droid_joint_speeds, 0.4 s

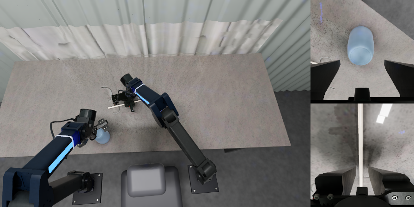R joints 34 163 131 -46 -21 -65, 425 105 15, -6 41 -91, -98 -18 -1, 24. L joints -9 77 34 -35 -7 -39, 224 241 146, 17 10 -98, -50 86 0, 83. Camera 26 -46 994, 37 -3 -93, -8 -100 0

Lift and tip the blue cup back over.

[-0.01, -0.19, -0.05, -0.15, 0.00, -0.01, 0.69, 0.00, 0.00, 0.00, 0.00, 0.00, 0.00, 0.00]
